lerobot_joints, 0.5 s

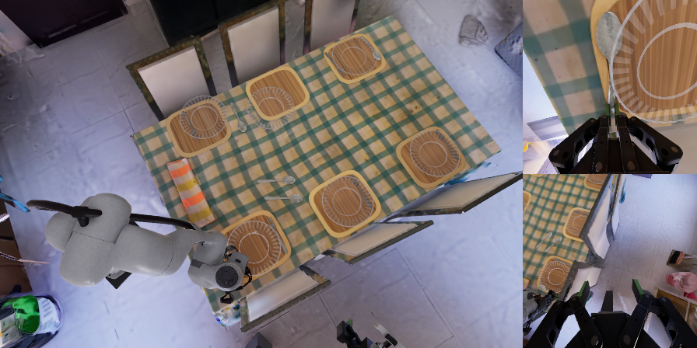R joints -2 -62 -8 -159 -3 125 -7, 354 -440 401, 48 1 -88, 2 -100 -1, 88. L joints -61 17 -3 -142 2 159 -128, 204 -43 22, 0 1 -100, 89 -46 0, 12. Camera 282 -116 1412, 22 19 -96, 67 -75 0
{"right_j1.pos": -2.0, "right_j2.pos": -61.9, "right_j3.pos": -8.4, "right_j4.pos": -159.0, "right_j5.pos": -3.5, "right_j6.pos": 125.2, "right_j7.pos": -6.6, "right_grip.pos": 100, "left_j1.pos": -61.1, "left_j2.pos": 17.0, "left_j3.pos": -3.1, "left_j4.pos": -141.8, "left_j5.pos": 2.4, "left_j6.pos": 158.8, "left_j7.pos": -128.1, "left_grip.pos": 13}

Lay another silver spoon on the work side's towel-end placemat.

{"right_j1.pos": -2.0, "right_j2.pos": -61.9, "right_j3.pos": -8.4, "right_j4.pos": -159.0, "right_j5.pos": -3.5, "right_j6.pos": 125.2, "right_j7.pos": -6.6, "right_grip.pos": 100, "left_j1.pos": -60.4, "left_j2.pos": 18.1, "left_j3.pos": -3.4, "left_j4.pos": -140.6, "left_j5.pos": 1.8, "left_j6.pos": 158.7, "left_j7.pos": -126.7, "left_grip.pos": 0}
